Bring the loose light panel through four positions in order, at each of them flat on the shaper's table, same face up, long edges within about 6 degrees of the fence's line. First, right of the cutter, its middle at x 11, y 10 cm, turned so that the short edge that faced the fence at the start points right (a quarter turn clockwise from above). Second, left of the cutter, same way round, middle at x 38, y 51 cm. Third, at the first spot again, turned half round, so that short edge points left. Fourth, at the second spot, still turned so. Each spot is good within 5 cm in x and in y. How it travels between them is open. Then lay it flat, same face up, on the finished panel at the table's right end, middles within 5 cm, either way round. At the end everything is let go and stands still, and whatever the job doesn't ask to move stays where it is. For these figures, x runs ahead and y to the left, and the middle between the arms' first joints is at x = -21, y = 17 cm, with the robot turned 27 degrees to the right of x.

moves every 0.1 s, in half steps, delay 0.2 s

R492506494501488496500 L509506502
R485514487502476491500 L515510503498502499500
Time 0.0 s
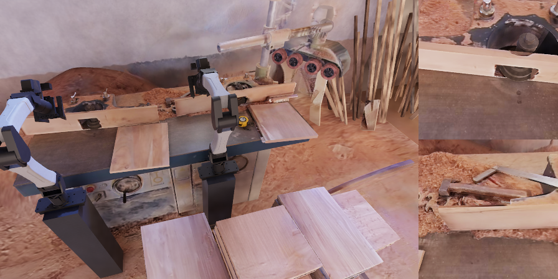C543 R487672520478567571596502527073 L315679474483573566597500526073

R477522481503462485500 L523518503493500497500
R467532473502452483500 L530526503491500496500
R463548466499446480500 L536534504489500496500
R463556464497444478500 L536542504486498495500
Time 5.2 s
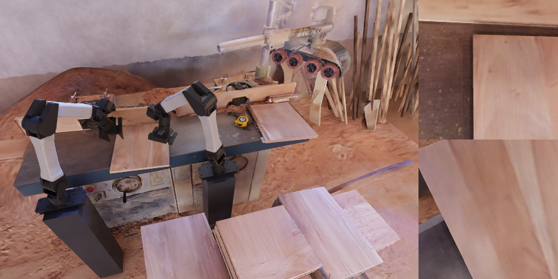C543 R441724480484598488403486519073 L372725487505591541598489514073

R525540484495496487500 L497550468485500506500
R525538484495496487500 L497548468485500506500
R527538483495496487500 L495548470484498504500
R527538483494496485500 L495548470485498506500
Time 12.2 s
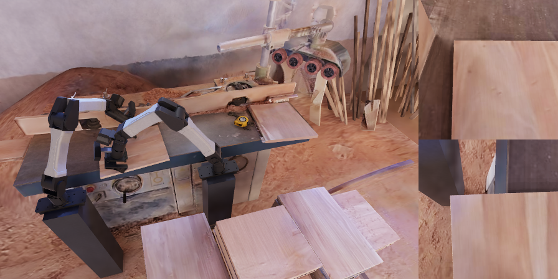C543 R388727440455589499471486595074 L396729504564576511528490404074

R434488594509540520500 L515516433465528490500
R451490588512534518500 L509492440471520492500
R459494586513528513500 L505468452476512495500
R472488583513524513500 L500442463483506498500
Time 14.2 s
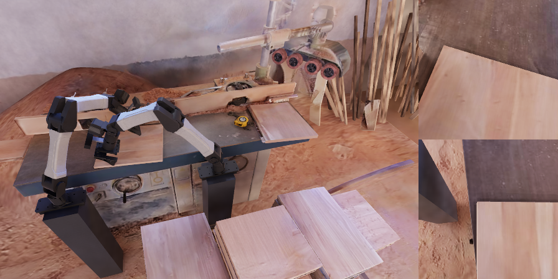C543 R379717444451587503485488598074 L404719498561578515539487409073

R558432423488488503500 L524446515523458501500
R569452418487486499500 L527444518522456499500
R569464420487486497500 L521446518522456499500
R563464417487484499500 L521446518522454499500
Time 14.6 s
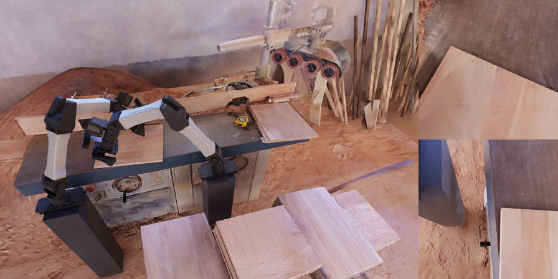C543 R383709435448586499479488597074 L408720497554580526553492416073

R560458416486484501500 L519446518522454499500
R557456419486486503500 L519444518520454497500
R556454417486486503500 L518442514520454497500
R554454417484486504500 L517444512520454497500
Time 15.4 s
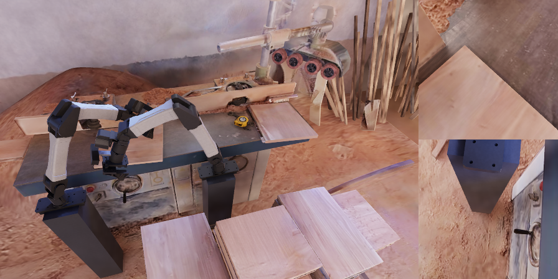C543 R401707412455588487461494592074 L416722494534580549580503440073

R551458420484486504500 L518454508518450500500
R548458425484488504500 L520458508516448500500
R540464441486492503500 L515464513515456501500
R526470461486496503500 L514480507511452504500
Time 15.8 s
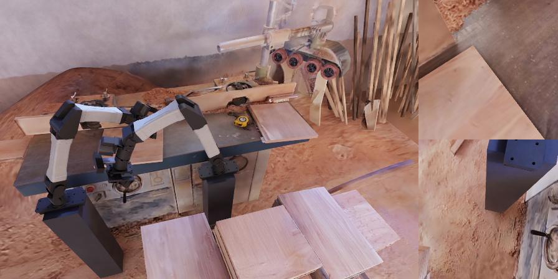C543 R409706400457588481452496588074 L419720492522578559590507457073

R511474479489500505500 L506494499506446507500
R505478486489502505500 L500498500504456507500
R501476487489502505500 L501496494504458507500
R499476488489504505500 L497492495504460507500
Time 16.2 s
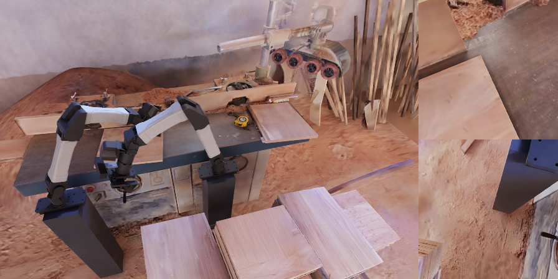C543 R412706395459588478449498586074 L425718492509574567597509477073

R499478488489502505500 L500488500506460507500
R497482488489502505500 L498490500505468505500
R497484488489502505500 L493492497503472505500
R499486488491502504500 L492492500502474508500
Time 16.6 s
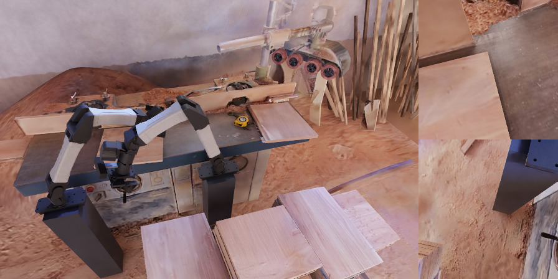C543 R412706395458588478449498586074 L427719490496573568599511494073

R501486487490502502500 L494490501504474507500
R499488488490502502500 L498490500503476505500
R499490488490502502500 L495492495503478505500
R499490488490502502500 L493490497501484506500
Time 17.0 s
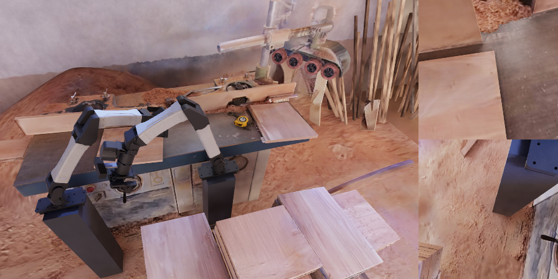C543 R411706395457588477449498586074 L428720490487572568599513505073

R499494488492502500500 L488490503501488506500
R501498487492502500500 L487490507501492504500
R499500488492502500500 L488490511501494504500
R500500500500500500500 L500500500500500500500
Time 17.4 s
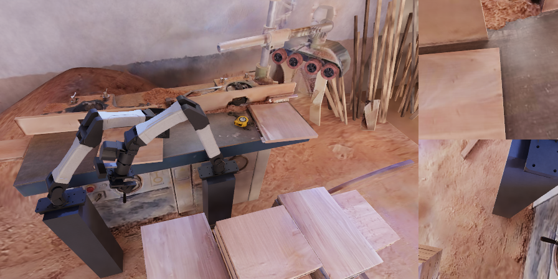C543 R410706395456587477449497586074 L429721489481571568598514512073

R500500500 L500500500
hold
L500496502
L503490503
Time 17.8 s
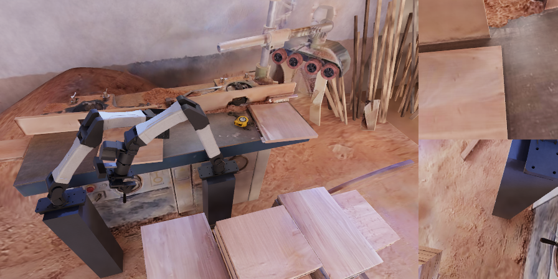C543 R410706394456587477449497586074 L428722489480572567598515512073

L503490503
L503490503
L503490503
L502492501
L500492502
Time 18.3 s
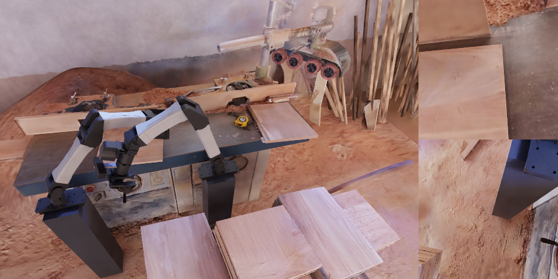C543 R410706394456587477449497586074 L428723489480572567598515512073

L502492501
L500492502
L500492502
L500492502
L500492502
L500492502
L500492502
R498496499 L500492502
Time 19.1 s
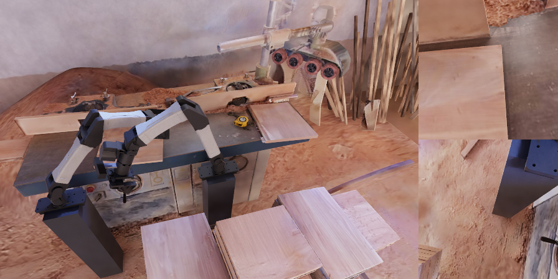C543 R410707394457587477449498586074 L428723489481572567598515512073

L500492502
L500494502
L500494502
L500494502
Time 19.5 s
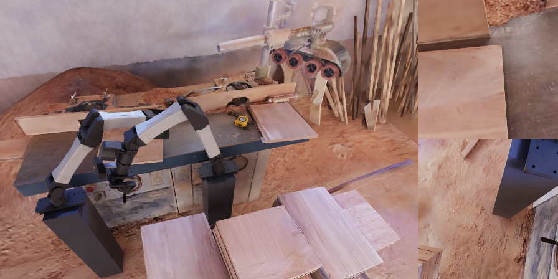C543 R410706394456587477449497586074 L428723489481572567598515512073

L500494502
L500494502
L500494502
L500494502
L502494500
L500494500
L502494500
L508500506506498501500
L511508514513498501500
L510518514513498501500
L507530511509498502500
L501542504505500505500
L493554497502500508500
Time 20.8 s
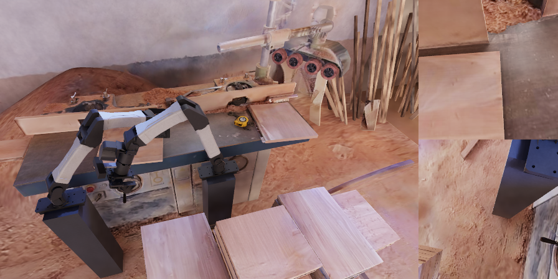C543 R410706394456587477449497586074 L429721491481569570598513513073

L488566495498500509500
L486566491498500509500
L474566488490500511500
L461566482484500512500
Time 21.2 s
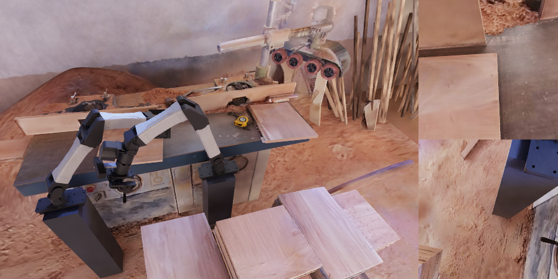C543 R410706394456587477449497586074 L430723492482568571598511514073

L440562479479500515500
L422562475473500517500
L403550480474496519500
L380552481471492525500
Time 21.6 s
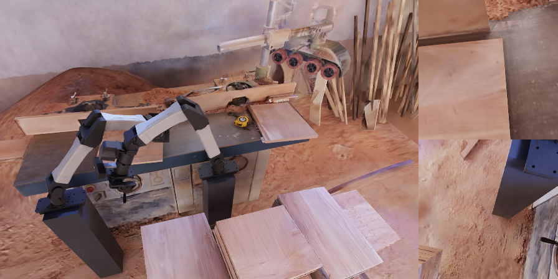C543 R410706394456587477449497586074 L427729489481570569598515512073

L393554484473492527500
L379552473470492528500
L366550464465492527500
L373550460467494526500
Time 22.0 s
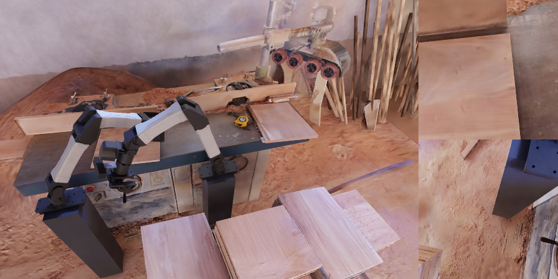C543 R410706394456587477449497586074 L420729489480574565598515513073

L367548457465494525500
L364550454462494521500
L382548454464496521500
L378544453463496519500
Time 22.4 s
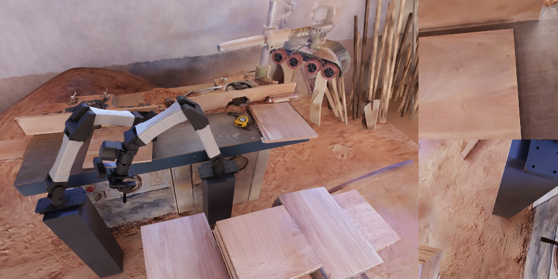C543 R410706394456587477449497586074 L409729488478578559598517514074

L373544450463496519500
L385544449466498520500
L377544449463496519500
L375538447463496517500
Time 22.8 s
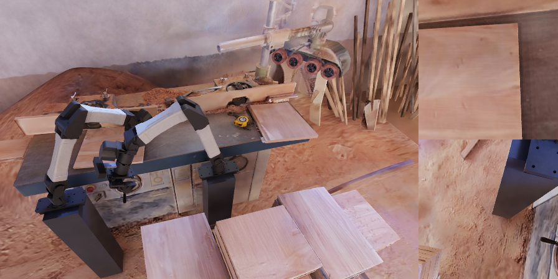C543 R410706394456587477449497586074 L398729486479583552598516514074

L391536446467498518500
L380538446465496518500
L377540447465496517500
L393540447469498516500
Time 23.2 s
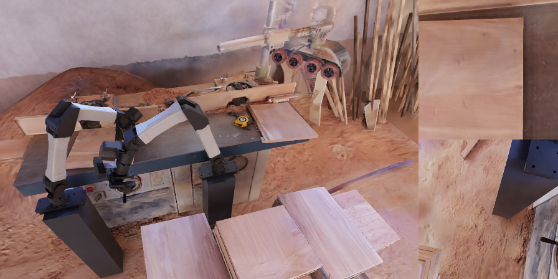C543 R410706394456587477449497586074 L387729484479587545598516514074

L382538446469498516500
L378538446469498516500
L397536446471498515500
L389536446471498515500
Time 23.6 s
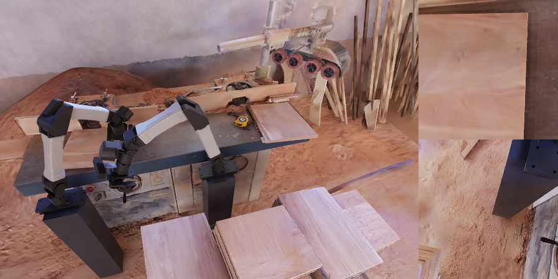C543 R410706394456587477449497586074 L376730481479590539598516515074

L382538446468498514500
L399538446470498513500
L389538446470498513500
L386538445472500513500
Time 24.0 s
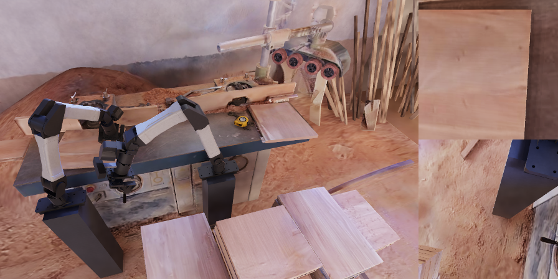C543 R410706394456587477449497586074 L365730480480592535598515515074

L403538445472500511500
L395536445472498513500
L391536446472500511500
L400542443472500511500
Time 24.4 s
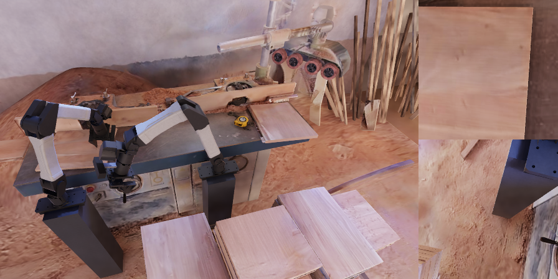C543 R410706394456587477449497586074 L355730479481593532598515515074

L384540443473498515500
L387538447473500515500
L408540450474500512500
L402538451476500510500
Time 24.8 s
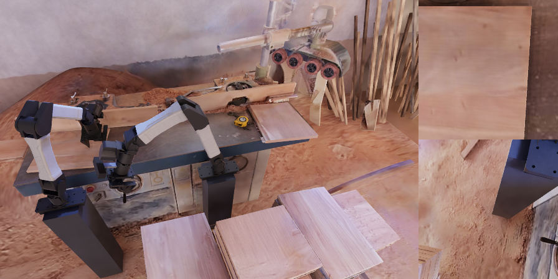C543 R410706394456587477449497586074 L344730478482594529598514515074

L398534452478500509500
L415536454480500509500
L406536457480500509500
L402536459481500508500
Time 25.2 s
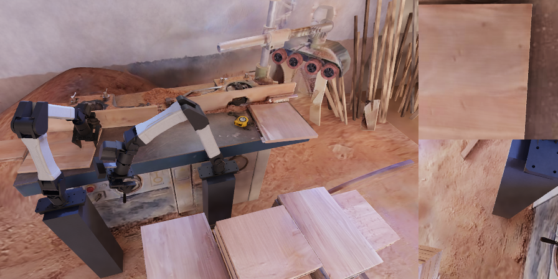C543 R410706394456587477449497586074 L332730477482595527598515515074

L419536462483500508500
L411532463485500508500
L408536466485502508500
L421538469485502508500
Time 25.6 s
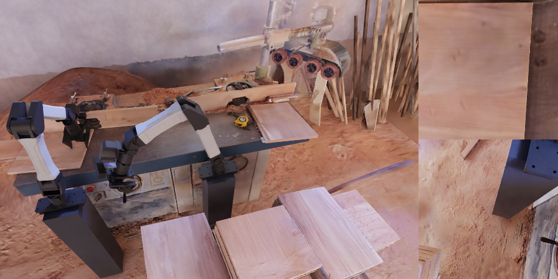C543 R410706394456587477449497586074 L321730476481595526598515516074

L414540477490500509500
L412544486491502506500
L418546491491502506500
L419548495491500506500
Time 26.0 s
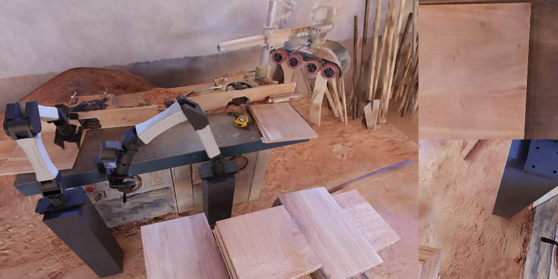C543 R410706394456587477449497586074 L311730475481595526598515516074

L418544493491500506500
L419548496491500506500
L452500499494502501500
L495456505497506495500
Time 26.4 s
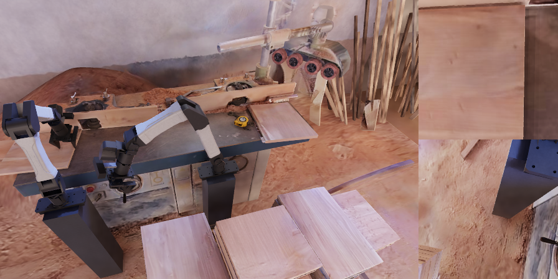C543 R410706394456587477449497586074 L304730476482594529598514515073

L488424503500504492500
L472406496502502491500
L445438484506502490500
L428482474505502488500
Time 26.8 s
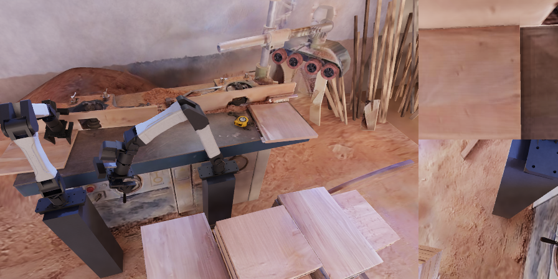C543 R410706394456587477449498586074 L299722479482593532598514514073

L425524468503504485500
L455536476499506486500
L456540490503508487500
L447544500507508486500
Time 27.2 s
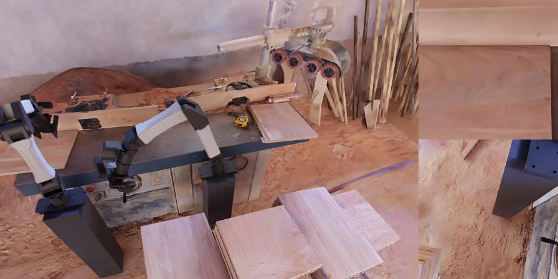C543 R410706394456587477449498586074 L286713477482590539598512518073

L427548505511508485500
L437550504507504488500
L436546509510506489500
L437544513514508489500
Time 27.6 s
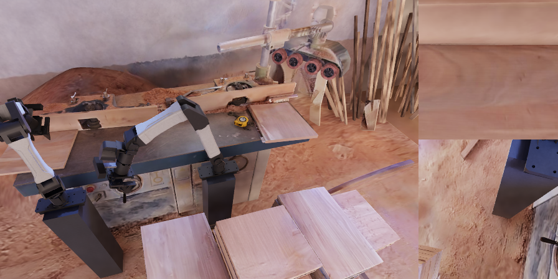C543 R410706394456587477449498586074 L276714476486589544598507517073

L422544516518508488500
L437546511512504489500
L438546506512504489500
L447546508512506489500
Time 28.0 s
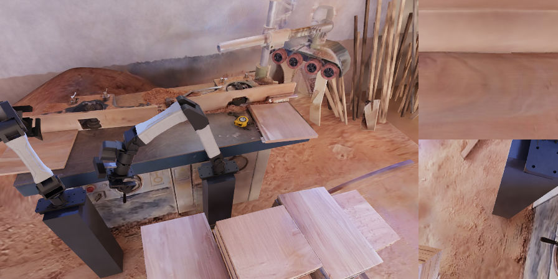C543 R410706394456587477449498586074 L265716476488585551598503517073

L444546513512508489500
L442548507510504489500
L458550504507504488500
L470550505505504488500
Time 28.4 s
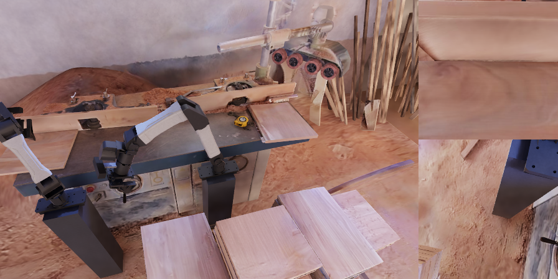C543 R410706394456587477449498586074 L256717478490581558599501516073

L479550505504504489500
L479550505504504489500
L479552505502502489500
L478554503502500489500
